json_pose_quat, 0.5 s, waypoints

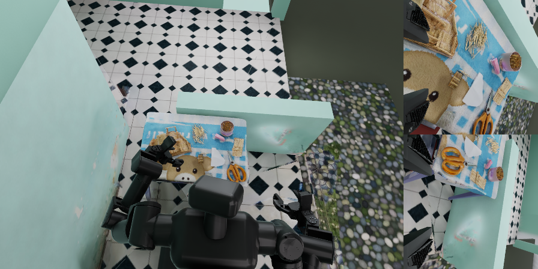R 260 -347 211, 78 18 -60, 24 -97 2, 82. L 444 199 137, 42 -49 -77, -77 -64 -2, 75. Camera -98 43 1347, 49 3 -87, 8 -100 1
{"right": {"position": [0.260, -0.347, 0.211], "rotation": [0.046, -0.886, -0.115, -0.447], "gripper": 0.082}, "left": {"position": [0.444, 0.199, 0.137], "rotation": [0.137, 0.849, -0.403, 0.314], "gripper": 0.075}}

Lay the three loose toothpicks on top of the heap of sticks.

{"left": {"position": [0.475, 0.139, 0.098], "rotation": [0.148, 0.799, -0.528, 0.245], "gripper": 0.070}}
